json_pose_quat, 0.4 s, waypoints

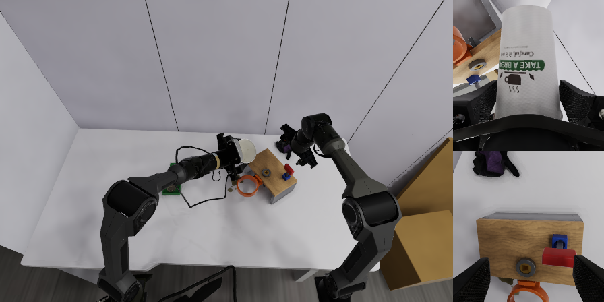R 397 -216 209, 23 4 -97, -82 -53 -21, 69. L 421 -45 183, 55 -71 -44, 81 31 50, 80. Camera -116 30 977, 56 -2 -83, -2 -100 1
{"right": {"position": [0.397, -0.216, 0.209], "rotation": [0.072, -0.869, 0.480, -0.093], "gripper": 0.069}, "left": {"position": [0.421, -0.045, 0.183], "rotation": [0.522, 0.580, 0.619, -0.084], "gripper": 0.080}}

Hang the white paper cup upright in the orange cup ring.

{"right": {"rotation": [0.071, -0.870, 0.480, -0.092], "gripper": 0.070}, "left": {"position": [0.356, -0.068, 0.197], "rotation": [0.493, 0.523, 0.609, -0.335], "gripper": 0.079}}
